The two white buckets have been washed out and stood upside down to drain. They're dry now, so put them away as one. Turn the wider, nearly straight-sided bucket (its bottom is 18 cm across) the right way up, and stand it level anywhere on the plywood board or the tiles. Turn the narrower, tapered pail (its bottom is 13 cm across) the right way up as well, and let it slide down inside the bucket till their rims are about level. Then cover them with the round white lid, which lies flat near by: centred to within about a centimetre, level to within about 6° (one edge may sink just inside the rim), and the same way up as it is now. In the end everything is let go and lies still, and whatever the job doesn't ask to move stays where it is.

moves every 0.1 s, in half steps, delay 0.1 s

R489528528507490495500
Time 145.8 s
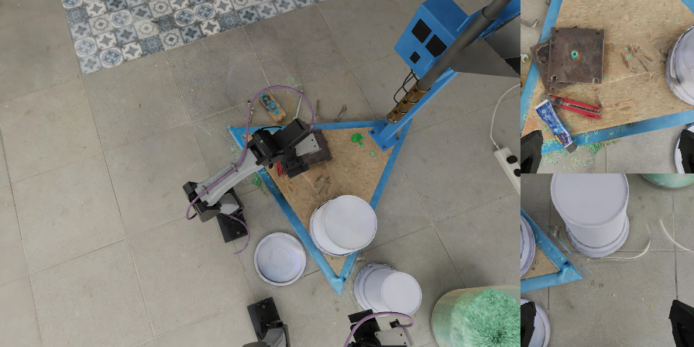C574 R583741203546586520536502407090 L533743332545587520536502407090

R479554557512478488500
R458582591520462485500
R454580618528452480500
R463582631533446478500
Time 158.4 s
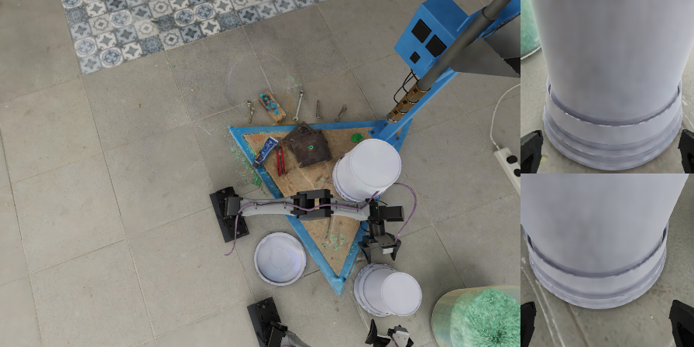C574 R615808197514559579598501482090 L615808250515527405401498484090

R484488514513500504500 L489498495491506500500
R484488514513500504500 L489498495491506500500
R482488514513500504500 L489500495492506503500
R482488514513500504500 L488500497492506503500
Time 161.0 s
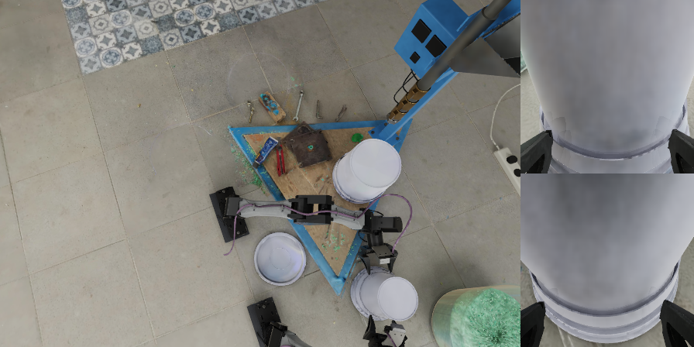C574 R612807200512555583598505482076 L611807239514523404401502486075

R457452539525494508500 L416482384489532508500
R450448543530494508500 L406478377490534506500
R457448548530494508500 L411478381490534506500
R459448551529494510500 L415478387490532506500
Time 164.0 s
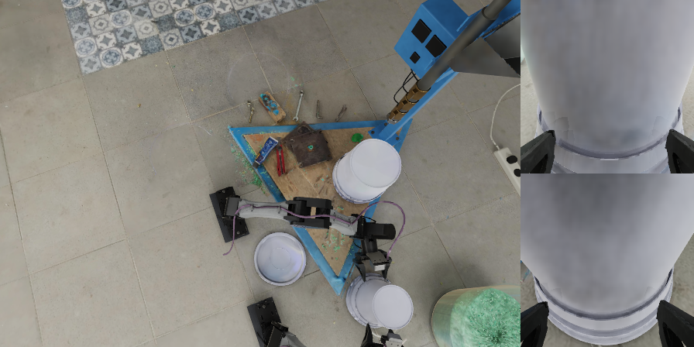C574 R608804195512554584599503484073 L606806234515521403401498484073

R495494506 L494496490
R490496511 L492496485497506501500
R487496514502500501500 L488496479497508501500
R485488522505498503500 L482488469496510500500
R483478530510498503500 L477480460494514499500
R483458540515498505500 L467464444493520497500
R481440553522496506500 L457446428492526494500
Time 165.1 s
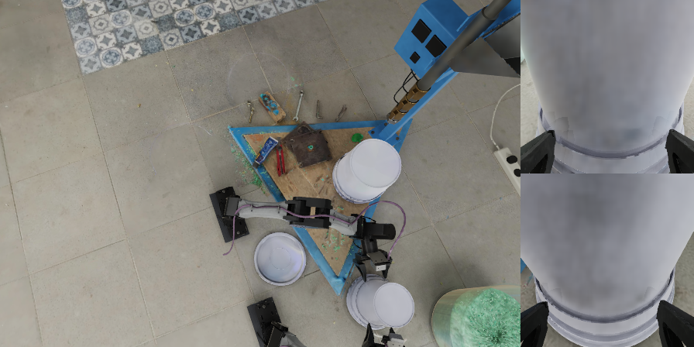C574 R608798196511553584599504484073 L606804234518521404402494481073

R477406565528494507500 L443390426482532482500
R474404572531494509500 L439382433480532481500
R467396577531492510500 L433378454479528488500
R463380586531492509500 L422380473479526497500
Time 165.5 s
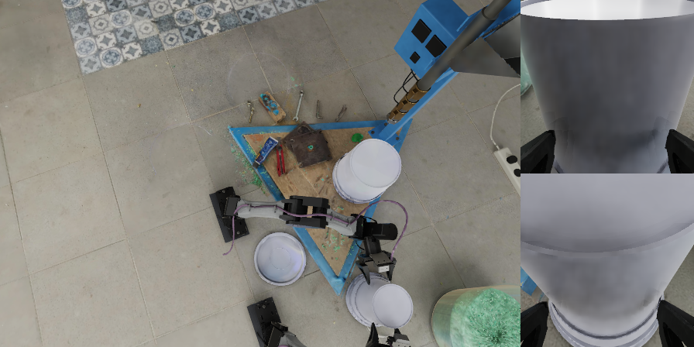C574 R608789199510550586599505486073 L605791232518515403402501482073

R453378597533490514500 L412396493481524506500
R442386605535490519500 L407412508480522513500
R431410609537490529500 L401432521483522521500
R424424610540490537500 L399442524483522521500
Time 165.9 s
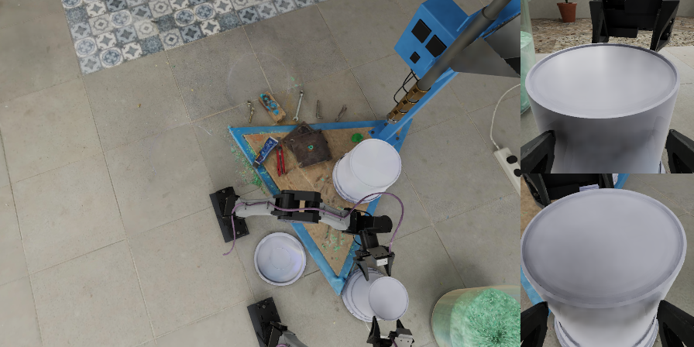C574 R604777209505544590599505491073 L599781239521510403403494478073

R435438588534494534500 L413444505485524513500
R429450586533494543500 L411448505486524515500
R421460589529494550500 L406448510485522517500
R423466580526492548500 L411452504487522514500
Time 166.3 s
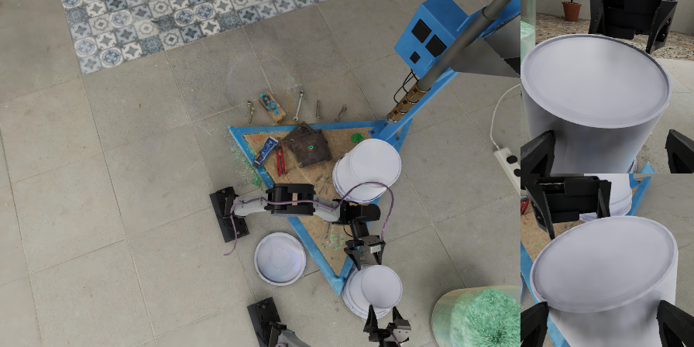C574 R600772217502532595599511494073 L591778247523508403405481476073

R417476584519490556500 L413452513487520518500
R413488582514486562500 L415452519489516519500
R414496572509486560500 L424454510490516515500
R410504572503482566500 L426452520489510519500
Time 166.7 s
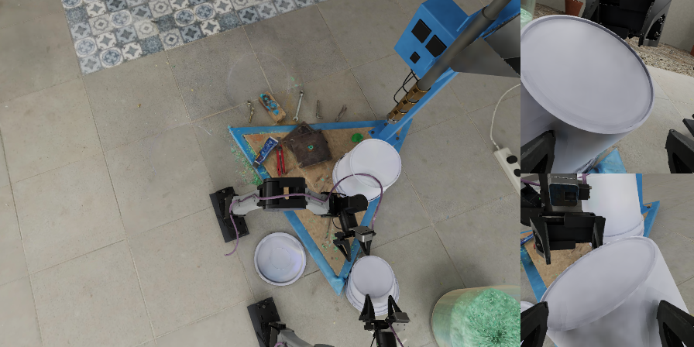C574 R596766227498519598598521498073 L582777254525507403410464475073

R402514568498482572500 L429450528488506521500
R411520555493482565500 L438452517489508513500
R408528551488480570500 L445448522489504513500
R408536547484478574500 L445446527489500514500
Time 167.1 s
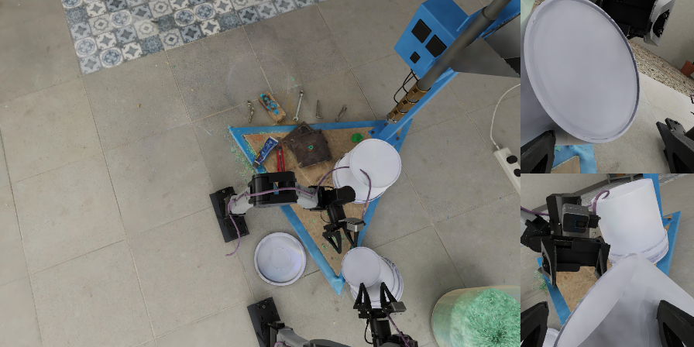C574 R591763235493509599594535503073 L574776260528506404420447473073

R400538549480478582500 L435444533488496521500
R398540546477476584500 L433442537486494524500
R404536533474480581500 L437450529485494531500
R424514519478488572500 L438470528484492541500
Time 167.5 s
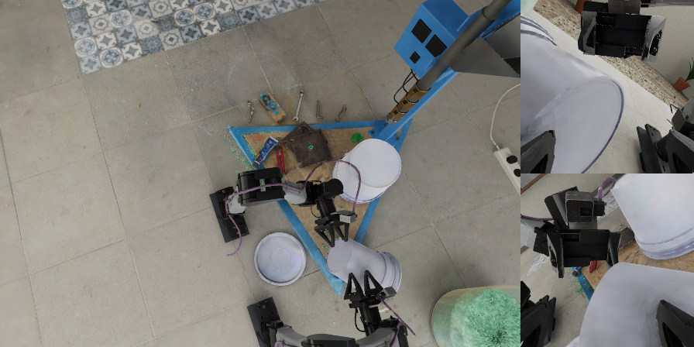C574 R580767243480509598580560510072 L566770264532505405428437473073

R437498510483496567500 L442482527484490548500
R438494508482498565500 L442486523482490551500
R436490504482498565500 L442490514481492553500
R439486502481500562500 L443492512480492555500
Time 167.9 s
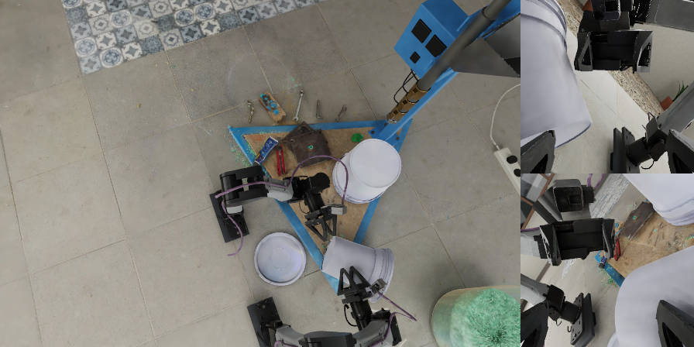C574 R572770246474510596557582507072 L558767269538505407445421473073

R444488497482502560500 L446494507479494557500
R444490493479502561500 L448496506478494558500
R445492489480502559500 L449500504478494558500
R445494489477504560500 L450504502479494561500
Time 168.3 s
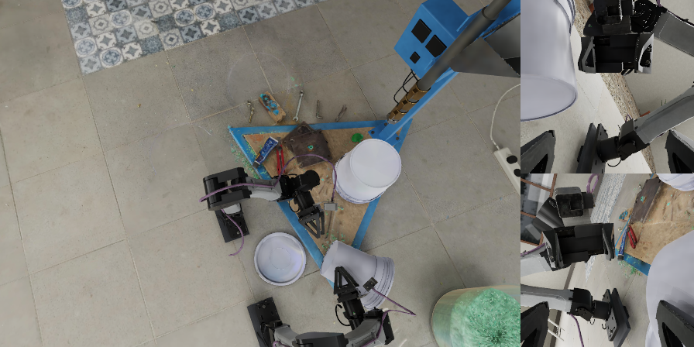C574 R565769245473510596534594500072 L550765270541507409467408479073

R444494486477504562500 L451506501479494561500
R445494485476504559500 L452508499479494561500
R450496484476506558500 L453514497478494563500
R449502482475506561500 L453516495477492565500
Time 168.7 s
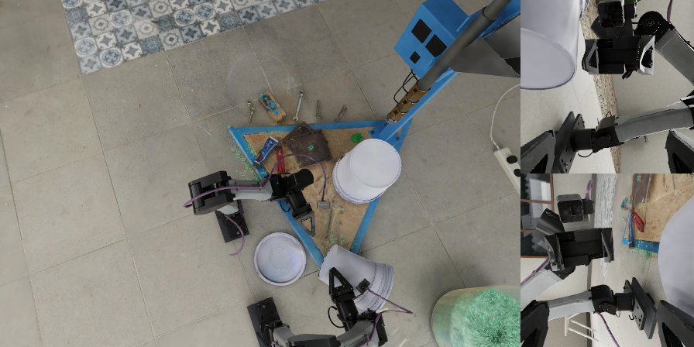C574 R559769244472512595509599490072 L544764271542509410492401486073

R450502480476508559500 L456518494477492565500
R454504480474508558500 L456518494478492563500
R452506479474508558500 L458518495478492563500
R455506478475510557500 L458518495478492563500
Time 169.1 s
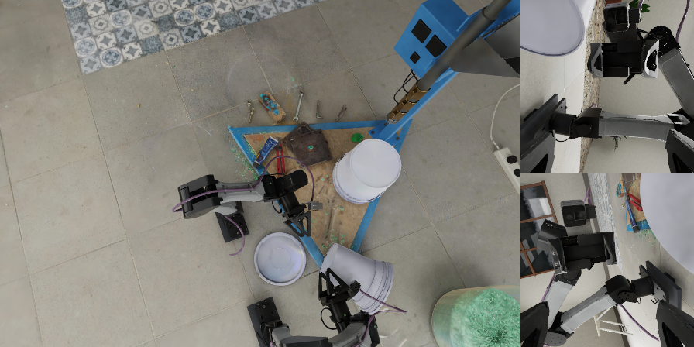C574 R552770242471515594480596478072 L537765270542513410523403496073

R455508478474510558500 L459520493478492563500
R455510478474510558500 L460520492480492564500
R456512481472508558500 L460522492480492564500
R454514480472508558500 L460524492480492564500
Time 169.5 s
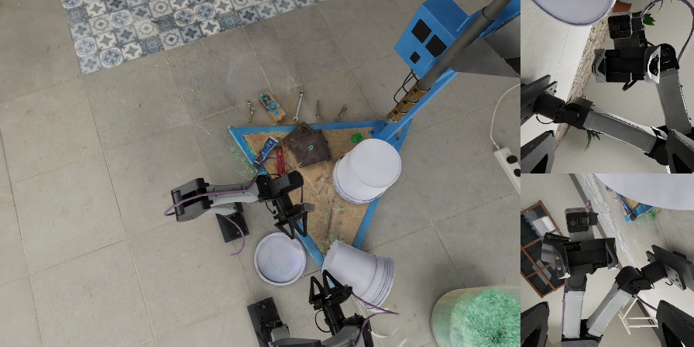C574 R547772239471519594456585469072 L533767269542517411547412506073

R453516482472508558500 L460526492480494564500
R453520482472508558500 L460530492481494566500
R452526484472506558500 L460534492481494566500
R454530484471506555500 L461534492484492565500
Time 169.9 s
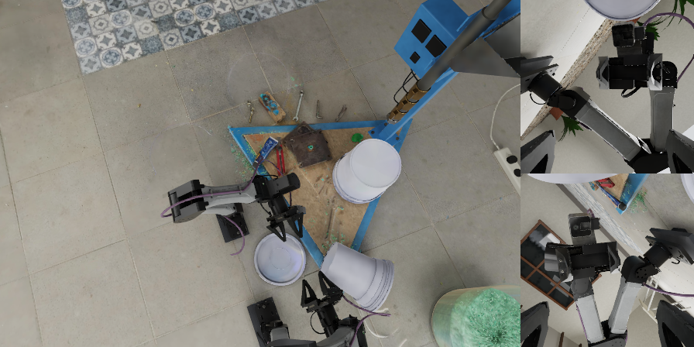C574 R541774238468523592436566462072 L528771268539522411569429513073

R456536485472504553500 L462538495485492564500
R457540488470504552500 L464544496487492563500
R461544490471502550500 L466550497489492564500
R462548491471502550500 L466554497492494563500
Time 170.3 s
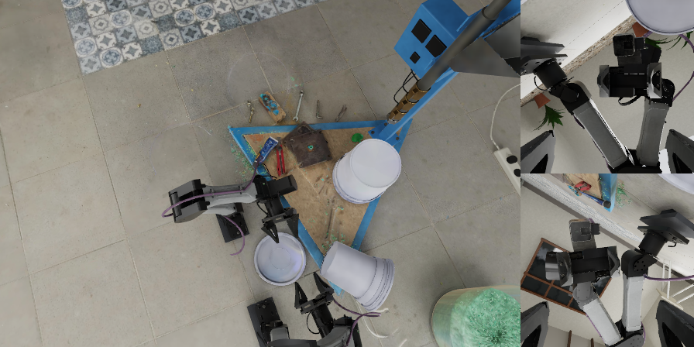C574 R537779236465526590423547457072 L525776268536527411583448518073

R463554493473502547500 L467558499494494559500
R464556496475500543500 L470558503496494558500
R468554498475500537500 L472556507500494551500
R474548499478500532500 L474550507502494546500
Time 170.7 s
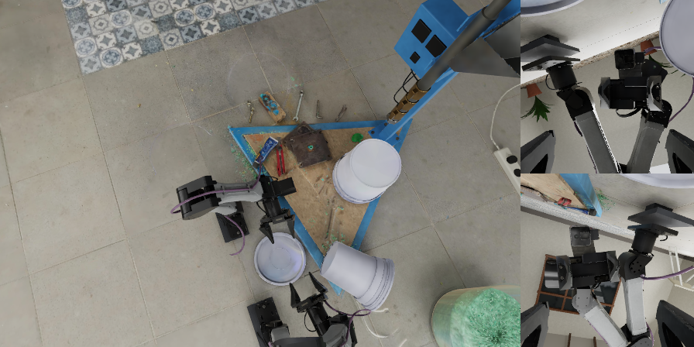C574 R534787236461529587415526454072 L522784268531535412593471521073

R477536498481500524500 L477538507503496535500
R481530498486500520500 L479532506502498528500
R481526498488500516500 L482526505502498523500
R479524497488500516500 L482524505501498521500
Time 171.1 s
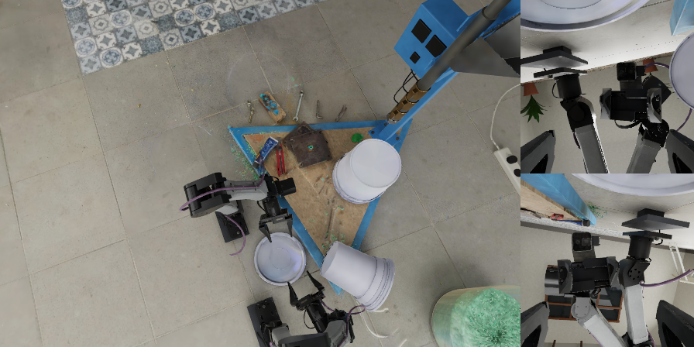C574 R533792237459531585413515452072 L521792270527542414596485523073

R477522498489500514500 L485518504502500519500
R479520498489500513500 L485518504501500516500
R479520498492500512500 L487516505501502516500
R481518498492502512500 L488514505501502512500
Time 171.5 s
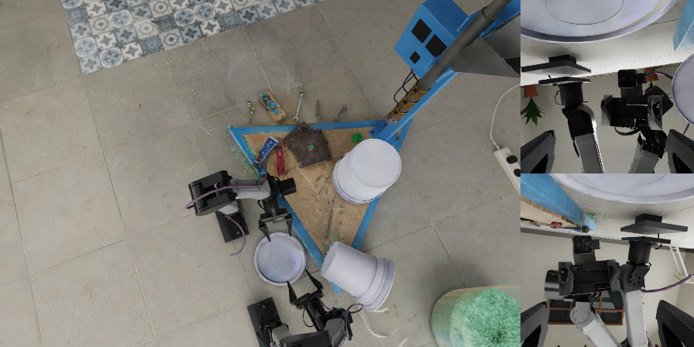C574 R532795237458533585413512452072 L520795271525546415597489522073

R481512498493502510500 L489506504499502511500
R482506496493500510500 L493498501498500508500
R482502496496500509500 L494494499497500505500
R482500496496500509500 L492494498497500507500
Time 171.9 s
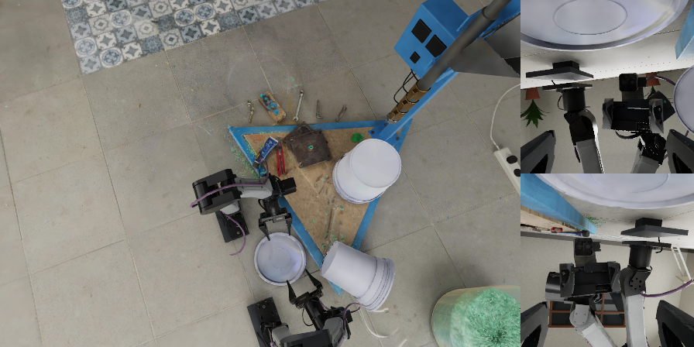C574 R532797237459534585412510453072 L520797272524548415597490522073

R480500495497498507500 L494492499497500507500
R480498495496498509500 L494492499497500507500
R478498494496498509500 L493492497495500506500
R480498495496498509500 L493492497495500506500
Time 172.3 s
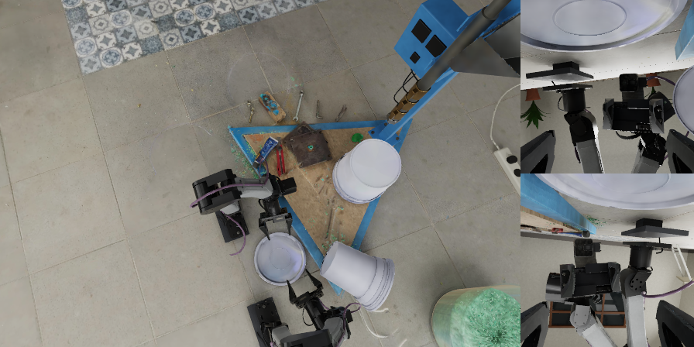C574 R532797238459534585412510453072 L520797272524548416597490521073

R480498495496498509500 L493494497495500506500
R480498495497498507500 L493494497495500506500
R481498493497500507500 L493494497495500506500
R481498493497500507500 L493494497495498506500
R481498493497500507500 L493494497495498506500
R474482481493490505500 L509476522505504489500
R468464469490482502500 L526460548516510472500
R473450460490474493500 L551454578532522449500
R483444458493470483500 L556462592542536432500
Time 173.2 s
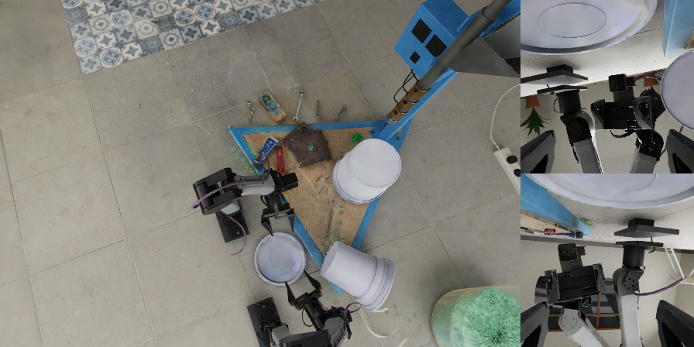C574 R531795236455536582415510449072 L525793277528550418596479520073

R505442458495472473500 L554476600550546424500
R523442458499476466500 L549486604555554418500
R559438457504484455492 L550488609557558414506
R584436456507490448492 L552490612558562413506
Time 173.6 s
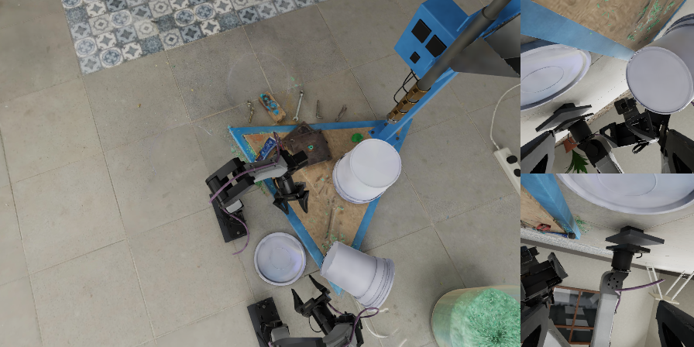C574 R539787230457547577425528440069 L539788298538559428577437489075

R610432451508496442491 L553490610556564412507
R625430449510500438495 L553492606555564414500
R635432446512502439493 L552492599550562415506
R638438445512502439495 L550490593546558418500
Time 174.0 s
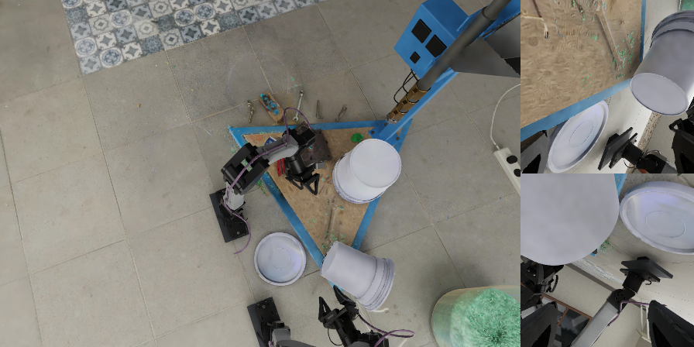C574 R563777223479555580438556445058 L549787317545561435537421452083

R640442446513498437494 L553490592544556419505
R643442447514496435500 L556488592542554418500
R650450462519490434495 L565488594541554411500
R655460473522486431500 L572490595542554405500
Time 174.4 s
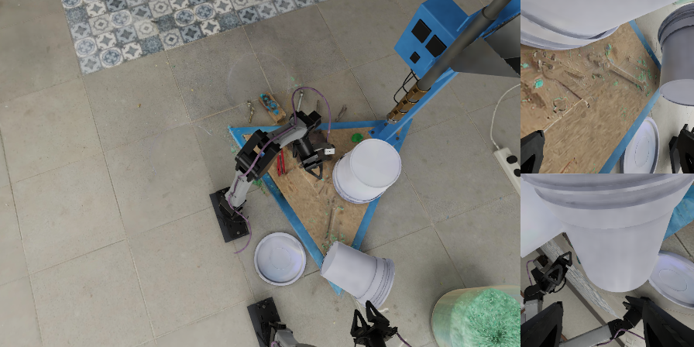C574 R589769213499557582461575447052 L559788336551559438492431428087

R649488510528474433500 L573494591544552399500
R642508538531466437500 L573496587546548396500
R612536577531460446500 L568498566543542403500
R580552610531456455500 L563498553539536410500
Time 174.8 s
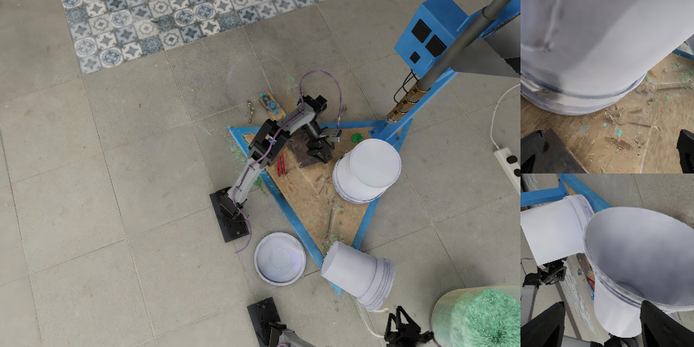C574 R614773215502547588491588453050 L571791353561549438447467422087

R536548618526462468500 L552494521528528429500
R519536607523470476500 L545492499518520444500
R510512563518484482500 L528488487507512463500
R513496528514494485500 L518488491501506476500
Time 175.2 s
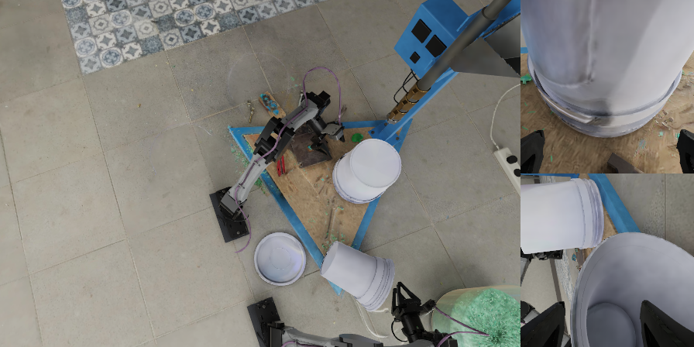C574 R617782232489541591507591460050 L577793357566542437434493425087

R514490507510498489500 L512492488496504485500
R513490502509500491500 L509494486494504490500
R509490500510500494500 L507494486490502493500
R505494498508500497500 L507496486490502493500
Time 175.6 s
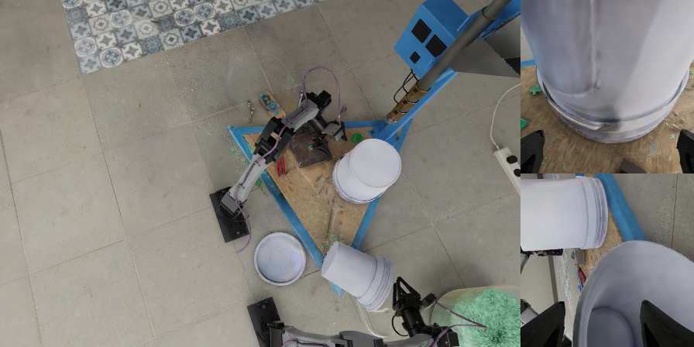C574 R618782234489540591512592461050 L578792357567540438432500427087

R504494500508500497500 L506496487489502495500
R504494500507502499500 L506496487489502495500
R504494500507502499500 L504496487491502496500
R504494500507502499500 L504496487489502495500
